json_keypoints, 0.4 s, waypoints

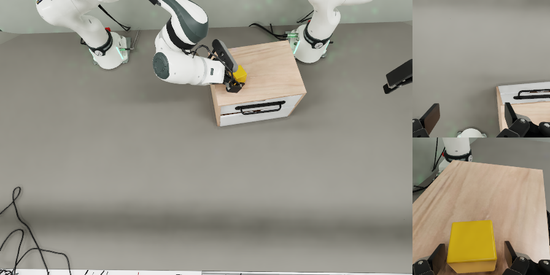R 298 127 227, -34 68 -65, 90 44 -2, 80. L 525 478 486, -8 2 -100, 5 -100 -3, 89. Camera 797 34 930, -34 -4 -94, 0 100 -4
{"right": {"points": [339.1, 46.4, 305.2, 252.8, 105.4, 227.8, 342.8, 149.4, 226.0]}, "left": {"points": [533.7, 475.6, 605.3, 527.3, 424.2, 484.3, 521.7, 532.5, 487.2]}}

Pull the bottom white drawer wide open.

{"right": {"points": [337.9, 45.2, 303.3, 249.0, 104.3, 226.2, 347.0, 151.4, 225.9]}, "left": {"points": [533.6, 475.5, 605.4, 527.3, 424.1, 484.3, 521.7, 532.4, 487.2]}}
